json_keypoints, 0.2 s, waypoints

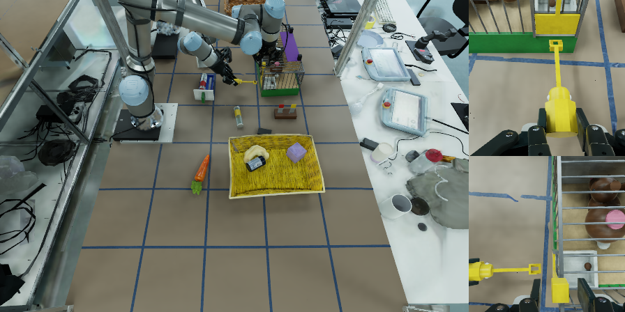R 569 -149 194, -1 21 -98, 100 7 0, 40. L 430 -156 87, 64 2 -77, 6 -100 2, 30. Camera 428 -1120 979, 0 50 -87, 100 0 0
{"right": {"points": [570.3, -173.6, 311.6, 538.8, -150.8, 194.2, 598.7, -146.5, 194.3]}, "left": {"points": [353.7, -158.0, 179.1, 431.5, -181.1, 87.2, 428.7, -130.8, 86.0]}}

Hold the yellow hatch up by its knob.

{"right": {"points": [570.6, -173.3, 308.2, 558.8, -149.1, 190.8, 578.8, -147.7, 190.8]}, "left": {"points": [353.9, -158.2, 179.0, 430.8, -166.1, 86.7, 429.7, -146.1, 86.2]}}
